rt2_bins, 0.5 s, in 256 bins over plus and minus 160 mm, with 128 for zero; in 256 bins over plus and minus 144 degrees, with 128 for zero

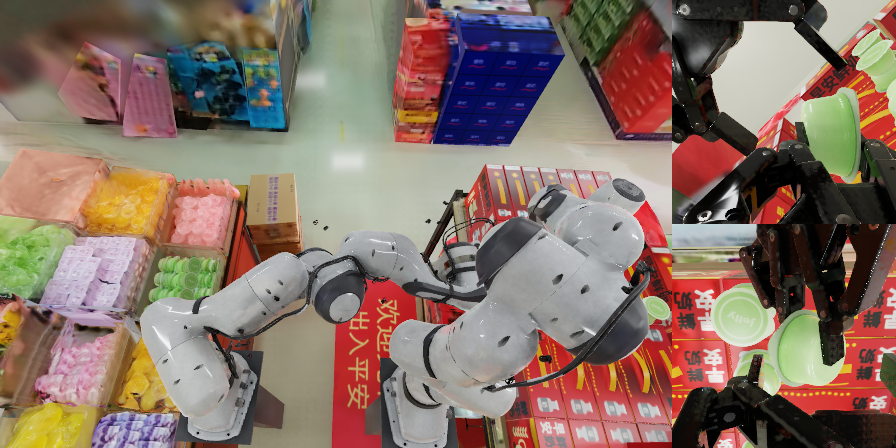R 333 -634 362, 0 -1 -100, 100 0 0, 88. L 332 -631 331, 15 -99 -1, -67 -10 -73, 33. Camera -142 -35 1321, 51 1 -86, 4 -100 1

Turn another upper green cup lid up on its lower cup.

0 128 128 128 128 128 128 0 127 128 127 114 183 120 213
